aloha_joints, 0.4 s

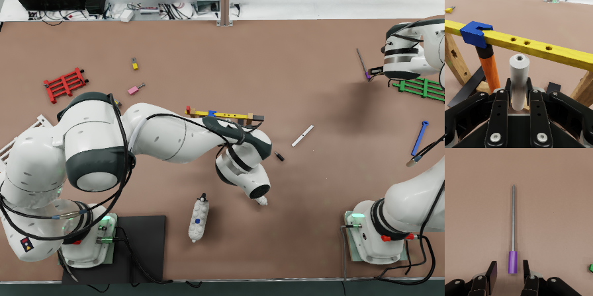R joints -7 31 0 -118 85 173 -97, 636 -658 55, 50 6 -86, 12 -99 0, 37. L joints -59 41 -20 -106 81 103 -145, 355 3 94, 84 24 -49, 28 -96 0, 22. Camera -85 30 1055, 34 0 -94, -1 -100 0
[-1.026, 0.718, -0.346, -1.851, 1.418, 1.798, -2.530, 0.25, -0.129, 0.543, 0.005, -2.064, 1.490, 3.016, -1.694, 0.42]

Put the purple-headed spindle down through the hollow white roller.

[-1.027, 0.737, -0.331, -1.826, 1.428, 1.809, -2.532, 0.00, -0.129, 0.543, 0.005, -2.065, 1.490, 3.016, -1.694, 0.42]
